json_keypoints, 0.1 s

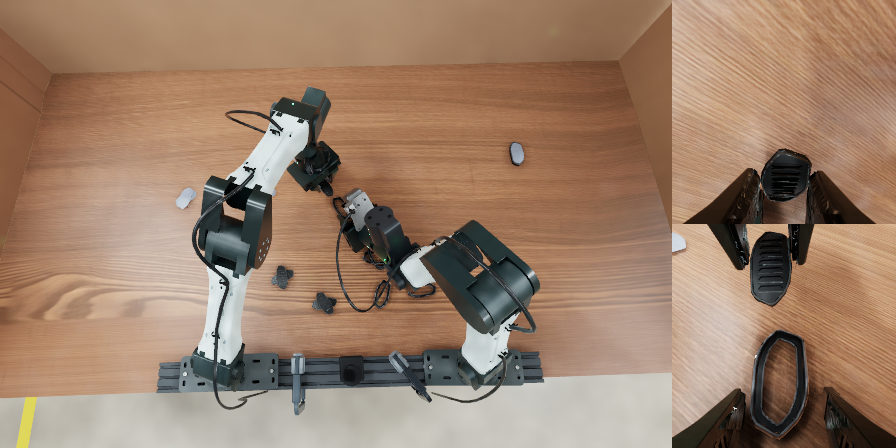R 346 -3 14, 68 50 -53, 59 -81 -1, 45. L 408 54 52, -11 -19 -97, 62 -78 8, 22. Camera 19 0 903, 32 3 -95, -2 -100 -4
{"right": {"points": [264.5, -63.2, 78.1, 327.1, 23.3, 14.5, 365.4, -28.8, 14.2]}, "left": {"points": [421.8, 76.7, 168.8, 421.2, 37.3, 53.5, 395.5, 69.8, 50.1]}}

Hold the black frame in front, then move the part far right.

{"right": {"points": [264.6, -63.4, 78.0, 333.1, 15.1, 14.5, 359.4, -20.6, 14.2]}, "left": {"points": [421.8, 76.6, 170.6, 420.1, 38.9, 55.2, 397.2, 68.3, 52.0]}}
